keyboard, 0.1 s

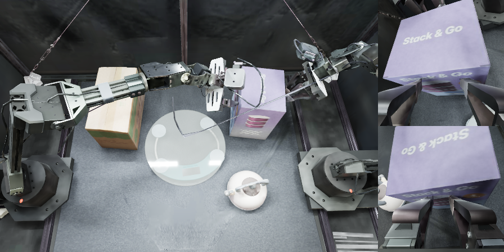R 304 672 406, -71 69 -15, 13 35 93, 22. L 153 664 412, 72 67 15, -10 32 -94, 53. Camera 851, 1 91 41, 100 -1 0

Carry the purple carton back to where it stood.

R> d8 l1 L> a10 r3 w5
